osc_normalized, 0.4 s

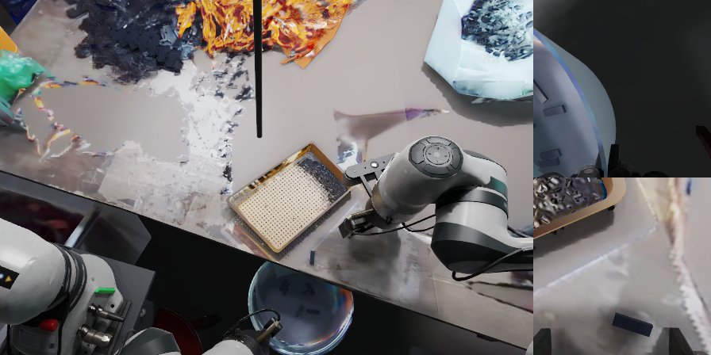R 291 -155 10, -2 3 -100, 56 -83 -4, 89. L 18 4 -54, 29 -18 -94, -80 49 -34, 5. Camera 0 3 851, 38 10 -92, 27 -96 1

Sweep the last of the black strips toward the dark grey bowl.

[0.000, -0.001, 0.002, 0.000, 0.000, 0.000, -1.00, 0.000, 0.000, 0.000, 0.000, 0.000, 0.000, 1.00]
